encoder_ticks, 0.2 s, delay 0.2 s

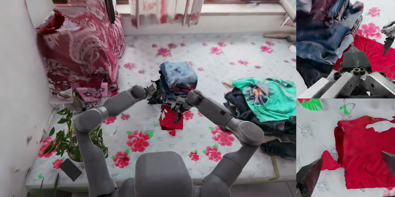R joints 52 42 -89 82 48 -31 -64, 552 -185 136, 6 34 -94, 99 -16 0, 88. L joints 122 74 -86 -73 -98 15 24, 655 -126 264, 36 -69 -63, -93 -33 -17, 0. Camera -53 47 1141, 63 -4 -78, -4 -100 1
2639,2524,1039,2978,2591,1690,1325,88,3438,2894,1071,1217,935,2222,2322,0

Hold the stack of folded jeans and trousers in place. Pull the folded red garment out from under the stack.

2619,2532,1037,2969,2593,1698,1345,88,3469,2914,1076,1230,940,2202,2303,0
